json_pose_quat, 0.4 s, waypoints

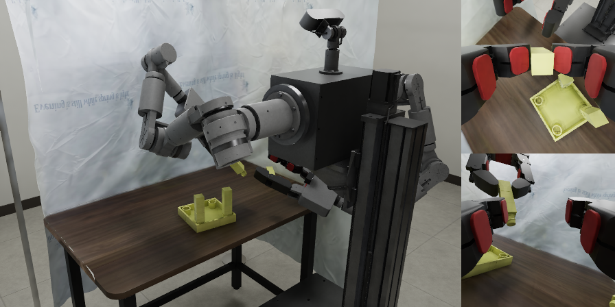R 292 -37 196, 83 43 35, 35 -90 25, 106. L 344 80 232, -27 -55 -79, -69 69 -25, 3. Camera -774 1028 784, 72 -60 -34, -64 -77 0
{"right": {"position": [0.292, -0.037, 0.196], "rotation": [0.082, -0.531, -0.207, -0.818], "gripper": 0.106}, "left": {"position": [0.344, 0.080, 0.232], "rotation": [0.235, 0.327, -0.887, 0.225], "gripper": 0.003}}

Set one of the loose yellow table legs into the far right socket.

{"right": {"position": [0.341, -0.101, 0.171], "rotation": [0.035, -0.648, -0.076, -0.757]}, "left": {"position": [0.378, 0.090, 0.205], "rotation": [0.207, 0.521, -0.814, 0.153], "gripper": 0.000}}
